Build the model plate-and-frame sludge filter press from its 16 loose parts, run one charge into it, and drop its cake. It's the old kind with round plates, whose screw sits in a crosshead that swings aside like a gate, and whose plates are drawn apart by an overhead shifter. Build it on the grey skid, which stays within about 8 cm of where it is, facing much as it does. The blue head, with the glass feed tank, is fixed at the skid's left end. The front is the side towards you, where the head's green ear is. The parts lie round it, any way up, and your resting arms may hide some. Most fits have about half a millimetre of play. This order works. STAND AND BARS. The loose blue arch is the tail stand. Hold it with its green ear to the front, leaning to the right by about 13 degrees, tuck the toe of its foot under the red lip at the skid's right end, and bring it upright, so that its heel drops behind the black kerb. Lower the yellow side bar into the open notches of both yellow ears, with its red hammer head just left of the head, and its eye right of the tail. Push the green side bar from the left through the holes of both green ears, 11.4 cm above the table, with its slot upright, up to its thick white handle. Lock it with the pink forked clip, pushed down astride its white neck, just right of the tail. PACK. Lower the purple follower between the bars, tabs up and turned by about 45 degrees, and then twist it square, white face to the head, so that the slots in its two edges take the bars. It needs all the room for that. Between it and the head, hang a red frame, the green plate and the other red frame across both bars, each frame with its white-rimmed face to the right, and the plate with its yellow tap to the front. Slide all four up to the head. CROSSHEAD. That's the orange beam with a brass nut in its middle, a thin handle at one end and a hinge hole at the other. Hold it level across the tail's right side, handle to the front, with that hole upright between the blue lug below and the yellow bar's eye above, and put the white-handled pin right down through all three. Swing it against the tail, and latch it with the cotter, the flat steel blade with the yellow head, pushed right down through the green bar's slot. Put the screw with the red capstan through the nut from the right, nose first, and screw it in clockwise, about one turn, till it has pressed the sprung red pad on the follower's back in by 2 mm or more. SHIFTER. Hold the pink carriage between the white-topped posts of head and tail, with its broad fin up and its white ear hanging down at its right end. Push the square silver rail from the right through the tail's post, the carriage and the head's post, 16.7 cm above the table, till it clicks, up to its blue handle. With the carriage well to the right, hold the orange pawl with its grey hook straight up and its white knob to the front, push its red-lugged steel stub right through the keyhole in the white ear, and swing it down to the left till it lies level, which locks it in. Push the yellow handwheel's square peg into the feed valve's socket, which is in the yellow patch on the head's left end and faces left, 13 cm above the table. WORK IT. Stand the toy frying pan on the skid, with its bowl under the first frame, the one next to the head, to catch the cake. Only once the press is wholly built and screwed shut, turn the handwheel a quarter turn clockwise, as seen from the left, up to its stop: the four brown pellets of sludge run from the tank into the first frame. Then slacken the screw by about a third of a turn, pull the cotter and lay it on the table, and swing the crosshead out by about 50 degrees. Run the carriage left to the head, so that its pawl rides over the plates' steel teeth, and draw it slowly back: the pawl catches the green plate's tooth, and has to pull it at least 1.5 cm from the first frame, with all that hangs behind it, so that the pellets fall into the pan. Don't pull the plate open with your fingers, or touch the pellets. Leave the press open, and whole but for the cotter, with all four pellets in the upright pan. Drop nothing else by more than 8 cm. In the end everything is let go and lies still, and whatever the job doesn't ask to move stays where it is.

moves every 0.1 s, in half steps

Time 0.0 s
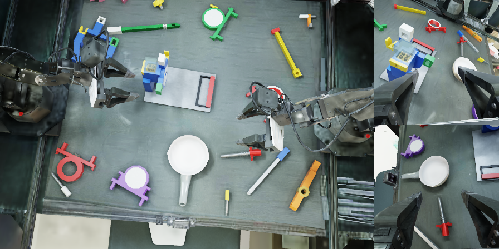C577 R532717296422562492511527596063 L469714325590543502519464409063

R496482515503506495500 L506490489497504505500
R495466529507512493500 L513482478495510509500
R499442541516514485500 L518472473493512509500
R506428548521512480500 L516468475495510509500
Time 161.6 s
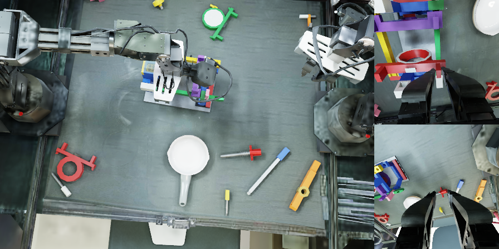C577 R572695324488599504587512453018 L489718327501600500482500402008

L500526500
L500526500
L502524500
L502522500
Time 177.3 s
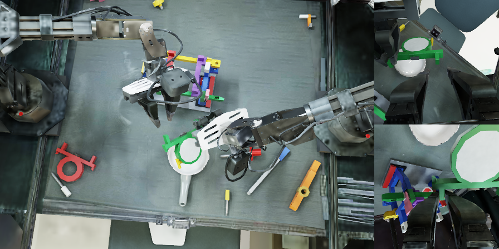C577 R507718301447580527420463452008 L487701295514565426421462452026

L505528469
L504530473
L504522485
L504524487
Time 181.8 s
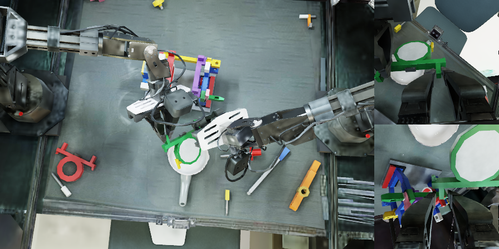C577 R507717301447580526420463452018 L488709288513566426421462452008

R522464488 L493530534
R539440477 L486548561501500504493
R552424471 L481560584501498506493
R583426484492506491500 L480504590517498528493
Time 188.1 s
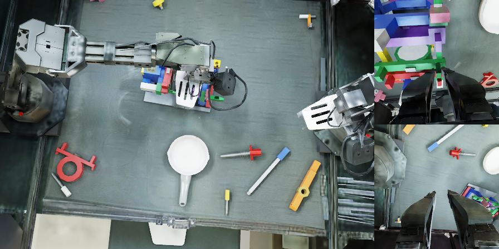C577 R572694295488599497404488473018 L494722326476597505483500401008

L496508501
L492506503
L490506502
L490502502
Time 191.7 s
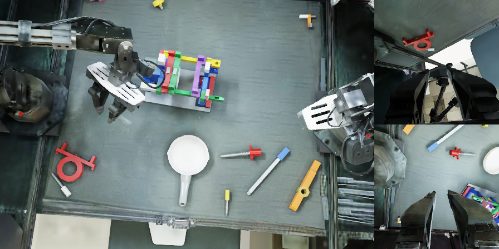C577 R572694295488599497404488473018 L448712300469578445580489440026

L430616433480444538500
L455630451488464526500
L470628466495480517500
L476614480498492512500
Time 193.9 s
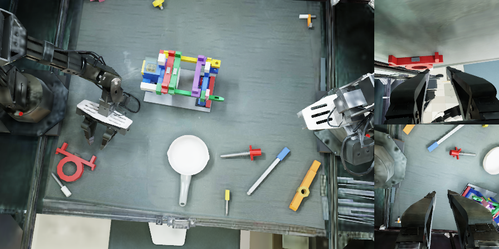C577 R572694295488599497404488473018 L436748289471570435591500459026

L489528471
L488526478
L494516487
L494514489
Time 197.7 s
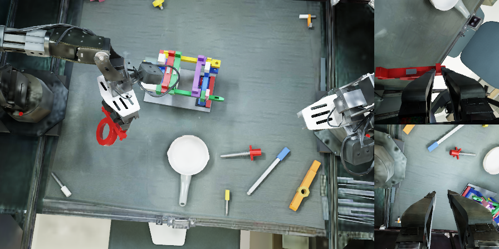C577 R572695295488599497404488473018 L465708297512588453546454424008

L625396579537534417493
L619386584541534418493
L614378587545534420493
L604376590552532422493
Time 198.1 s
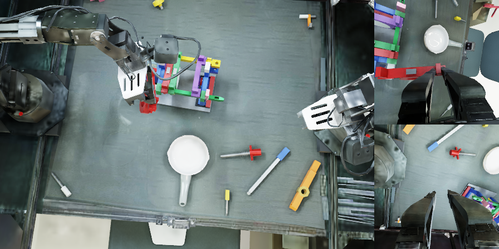C577 R572695295488599497404488473018 L484693310542586469505464407008

L598374591556530424493
L583422584552524435493
L567466576547518444493
L538528546529508465493
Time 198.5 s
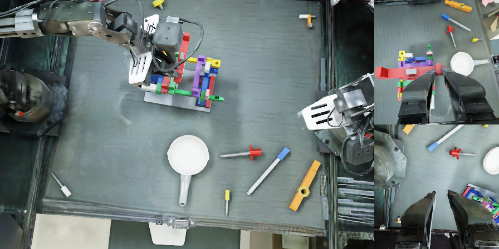C577 R572695295488599497404488473018 L497686323565575484482495402008

L514568524513500480493
L502576512504498489493
L501566508500498490493
L503544508501498492493
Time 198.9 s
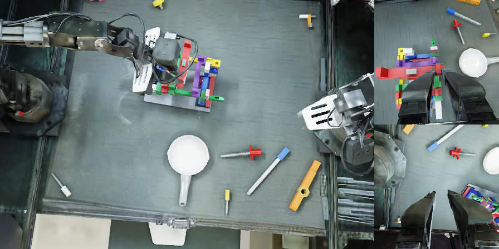C577 R572695295488599497404488473018 L497701324567572486481499402008

L504534512501496494493
L506516511501498494493
L508500509501498494493
L510490511501496494493
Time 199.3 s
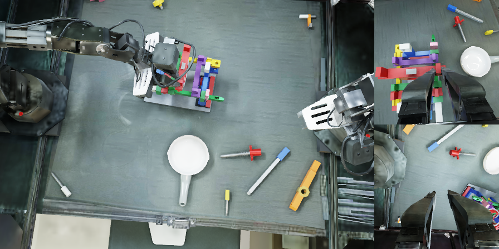C577 R572695295488599497404488473018 L497706324568572486481499402008

L508488511501498496493
L508490509
L508488509
L508488509
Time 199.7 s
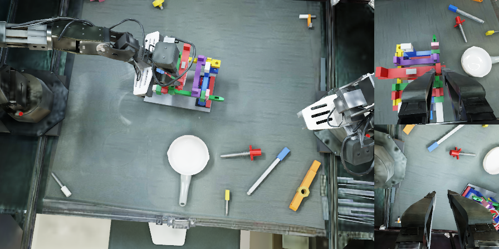C577 R572695295488599497404488473018 L497706325568572487482499402008

L507490505
L507490503
L506490501
L502496500
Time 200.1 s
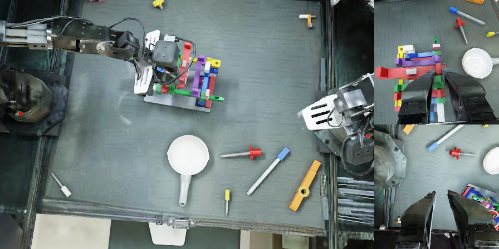C577 R572695295488599497404488473018 L497705325569571487482500402008

hold
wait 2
L500506502
L500512500500500498493
L500512500
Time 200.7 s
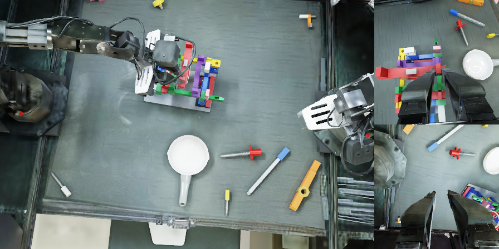C577 R572695295488599497404488473018 L498704325571570487482500402008

L496520501
L494526501
L494528501
L494528499
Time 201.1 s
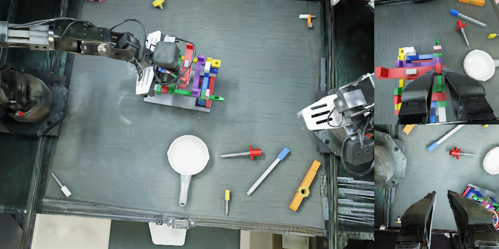C577 R572695295488599497404488473018 L499706325571569487482501402008

L492530499
L492528499
L492528499
L494530499
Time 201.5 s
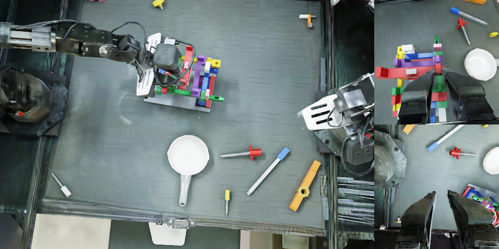C577 R572695295488599497404488473018 L498708325571569487482501402008

L494528499
L491528497
L492530499
L491528497
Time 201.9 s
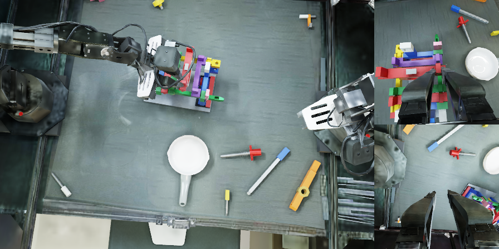C577 R572695295488599497404488473018 L499711325571569487482501402008

L491528497
L492528499
L492528499
L493528497
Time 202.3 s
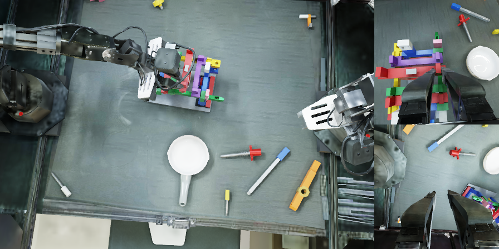C577 R572695295488599497404488473018 L499714325571569487482501402008

L492532499
L492526499
L491526497
L490526500
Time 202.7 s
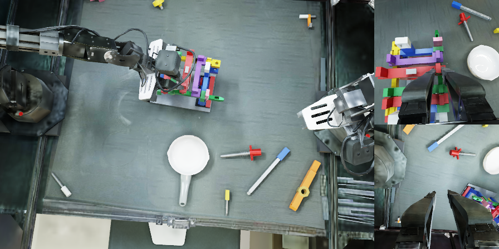C577 R572695295488599497404488473018 L499716325571569487482501402008

L490526500
L490524500
L492522499
L492522499
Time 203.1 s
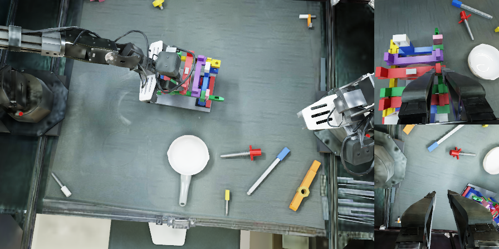C577 R572695295488599497404488473018 L499718325571569487482501402008

L490522500
L489522498
L489518498
L490518500
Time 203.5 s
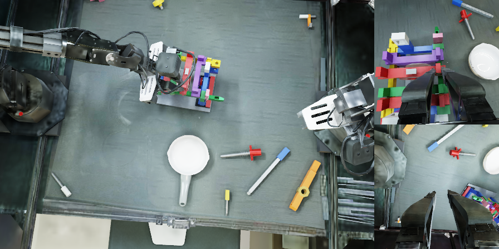C577 R572695295488599497404488473018 L499719325571569487482501402008

L489516498
L490514500
L490514500
L490514500
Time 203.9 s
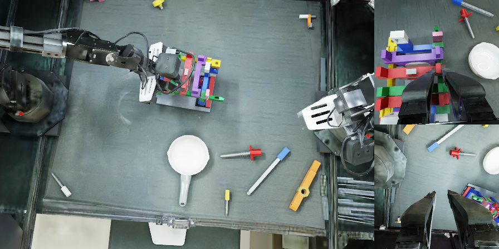C577 R572695295488599497404488473018 L498720325571570487482500402008

L492510499
L496506499
L498504500
hold
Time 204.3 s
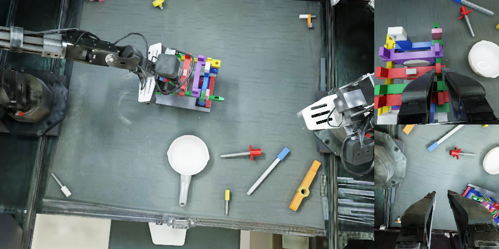C577 R572695295488599497404488473018 L498721325570570487482500402008

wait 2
L500500500500500500519
L500500500500500500519
L500502500500500500515
hold
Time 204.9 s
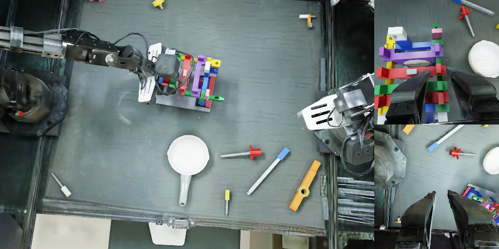C577 R572695295488599497404488473018 L498721325570570487482500402026

hold
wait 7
L484484503
L469470507
L454438506500500502500
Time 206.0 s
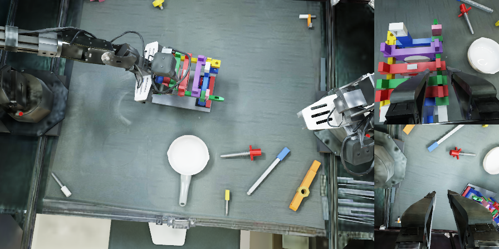C577 R572695295488599497404488473018 L494719326569571487482499402026

L446418505499502504500
L489428494503504520500
L535440488506504534500
L559470490510502535500
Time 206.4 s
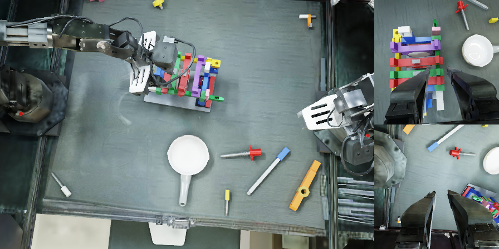C577 R572695295488599497404488473018 L493710326558581487482497402026

L563496490513500530500
L549514492511498516500
L537518490507500505500
L523506490
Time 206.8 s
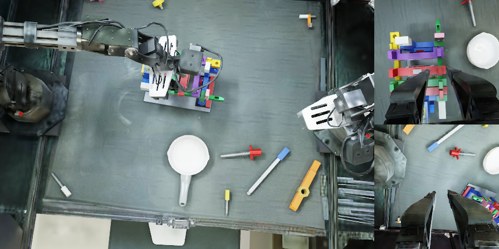C577 R572695295488599497404488473018 L500714326548588492484500401026

L517494491
L513486490
L511484490
L511486490
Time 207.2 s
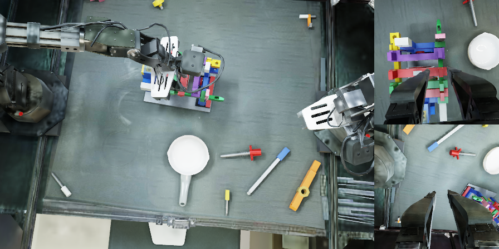C577 R572695295488599497404488473018 L500715326548588492484500401026

L511486490
L509488490
L503492495
L502494498
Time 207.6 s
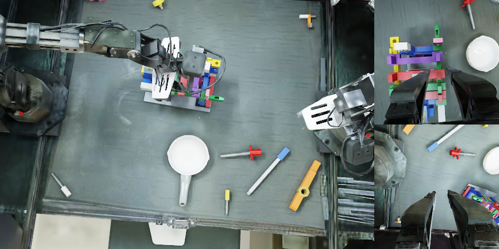C577 R572695295488599497404488473018 L501713325549587492483500401026

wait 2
L506508499500500498494
L510520496500500500494
L513532496
L515534493
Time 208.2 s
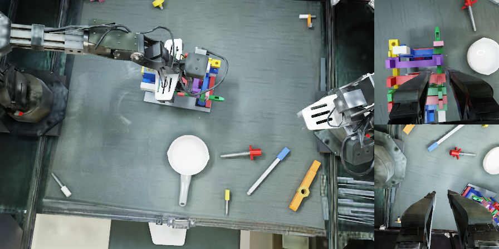C577 R572695295488599497404488473018 L504716324550586492483500401021

L512532496
L510524496
L508520497
L508520499
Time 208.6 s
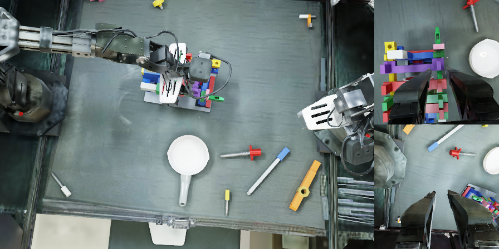C577 R572695295488599497404488473018 L506720324549587492483500401021

L506518499
L508516499
L508518497
L506512497
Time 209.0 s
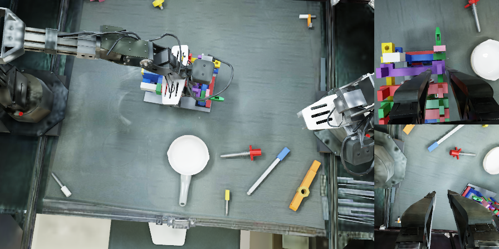C577 R572695295488599497404488473018 L507722324549587492483501401021

L502506498
hold
hold
hold
L500500500498500500479
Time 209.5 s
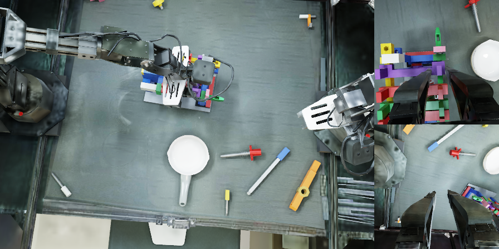C577 R572695295488599497404488473018 L507723324549587492483500401015

L500502500500500500479
L500500500500500500492
L498502502500500500493
L500502500500500500493
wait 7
L494500501
L488502502
L482502503
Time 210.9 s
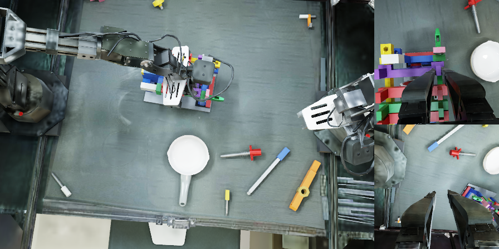C577 R572695295488599497404488473018 L507723324550586492484500401008

L476500504
L478502504
L478502504
L477502506
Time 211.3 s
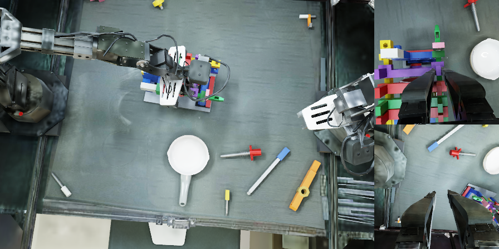C577 R572695295488599497404488473018 L505723324550586492484500401008

L478502504
L478502504
L476502504
L478502504
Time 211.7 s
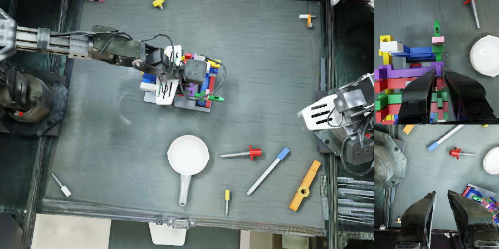C577 R572695295488599497404488473018 L503723324550586492483500401008

L480502503
L482502503
L480502503
L482502503
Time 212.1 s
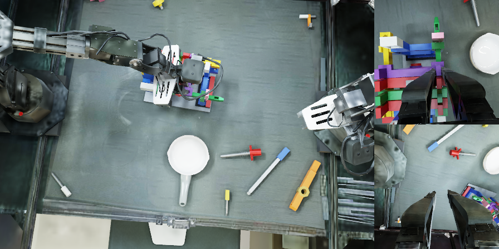C577 R572695295488599497404488473018 L501723324550586492483500401008

L482504503
L484502503
L486502502
L488502502
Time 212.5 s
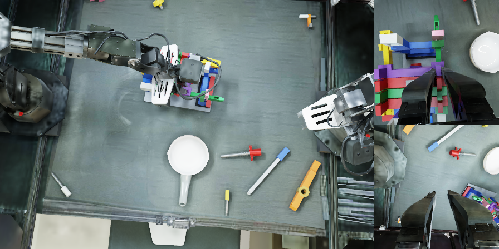C577 R572695295488599497404488473018 L500723325550586492483500401008

L490502502
L490502502
L490500502
L490502502
L494502501
hold
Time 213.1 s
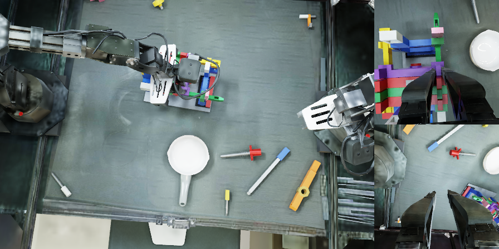C577 R572695295488599497404488473018 L500723325550586492483500401008

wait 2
L498502500500500500519
L498502500500500500519
L502500502500500498514
L506494501
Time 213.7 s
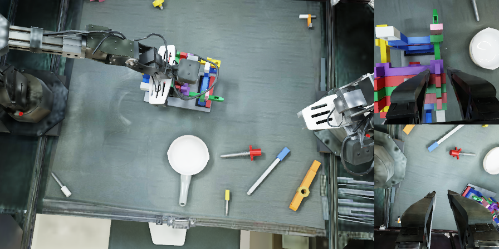C577 R572695295488599497404488473018 L499724325549587491483500401026

L504494501
L504496501
L502498502
L502496502
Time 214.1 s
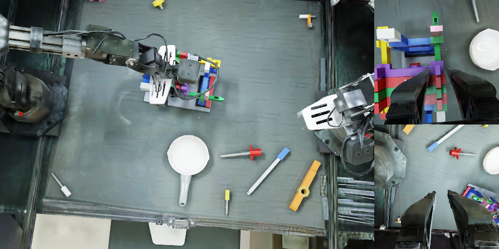C577 R572695295488599497404488473018 L499723325549587491483500401026

hold
hold
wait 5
R494512487501510492515 L490482504
R489524471502516486515 L478462504
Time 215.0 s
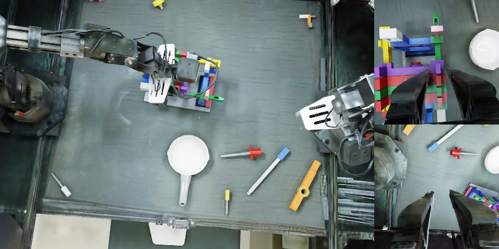C577 R572695295489599497404489476024 L499722325550586491483500401026

R485542448505526479509 L461440507
R482550430508532476500 L447426509500500502500
R490566414518540473500 L414430504502502514500
R495578406526544473500 L387440501506506523500
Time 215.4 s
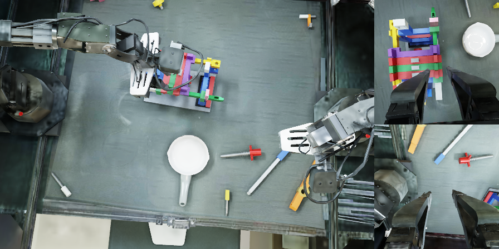C577 R570707283509599505400509503032 L487708326547588491481500402026

R508584403533542478500 L370448497507508527500
R519588406538542482500 L362460499507506529500
R532590414541540489500 L356470499508504533500
R542592422544536495500 L356476501509504533500
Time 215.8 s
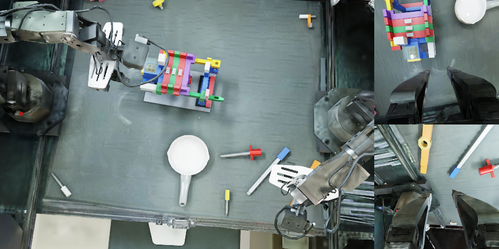C577 R574724267525594524408516535032 L463699327533594494478502402026

R546584438541530501500 L368484500509502531500
R546576450537524506500 L380490500509502529500
R538566469528516508500 L401494500506502525500
R532558483520510509500 L417498502506500523500
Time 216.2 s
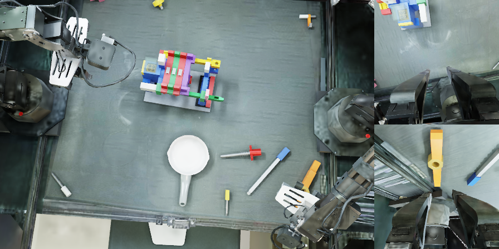C577 R582739259529587539415505552032 L443694327520598498477503403026

R520544499511504506500 L438502502505498519500
R518534511505500503500 L451506500503500518500
R510516513 L473508498502500512500
R505504507 L488512498502500510500
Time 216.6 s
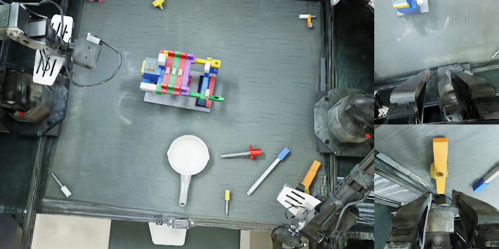C577 R584745260529586541416502554032 L435693328515599500477504403026

R503498504 L497514496501500508500
R503496504 L499514496499500508500
R503496504 L499514496499502508500
R502496502 L502514498501500508500
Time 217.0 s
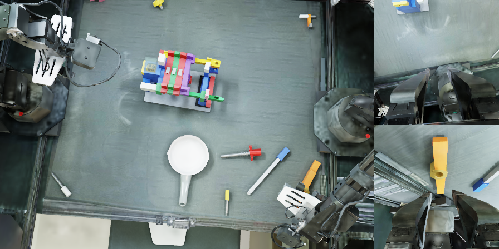C577 R584745260529586542416502554032 L435693328514599500477504403026

R502496502 L502512498501500506500
R500496500 L502508498
R500496498
R500496498
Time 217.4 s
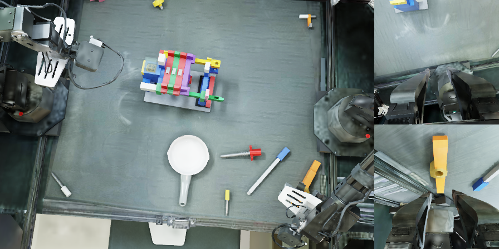C577 R585745260528586542415502553032 L435694327512599500477503403026

hold
hold
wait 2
R505512505
R509526515
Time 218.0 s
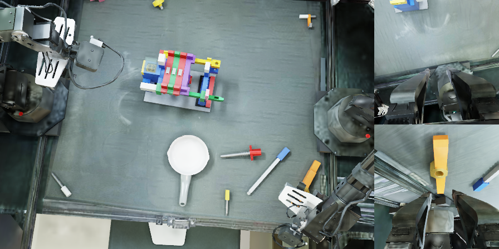C577 R585745261528586542415501553032 L435695327512599500477503403026

R511534518
R511536518
R511534516504500499500
R508524513
